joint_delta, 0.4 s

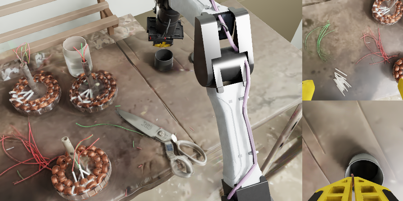R joints -2 135 123 -59 -1 15, 536 -262 84, 32 1 -95, -27 -96 -10, 2. L joints 12 77 98 -83 7 12, 276 291 307, 48 -2 -88, -2 -100 1, 94. Camera -125 2 702, 58 -21 -78, -33 -94 1

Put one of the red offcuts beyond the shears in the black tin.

R497517498495510466498
